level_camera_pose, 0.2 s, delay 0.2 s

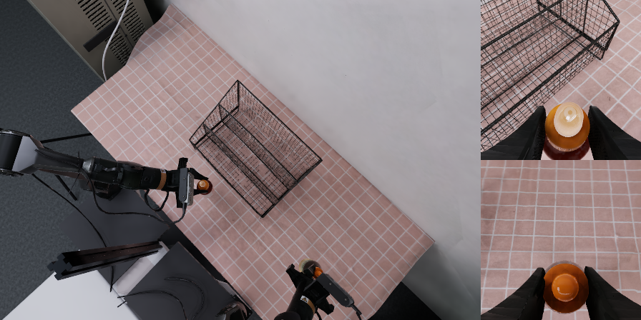R 206 852 -113, 46 79 42, 70 -3 -71, 30. L -113 883 133, 75 66 -1, 0 0 -100, 31. Camera 1066, 0 97 23, 100 0 0
R552713222546579542570497429030 L472721283575566499500500400031

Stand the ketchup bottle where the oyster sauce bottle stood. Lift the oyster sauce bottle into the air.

R552714212545580539564501424016 L485721269575566490487499401017
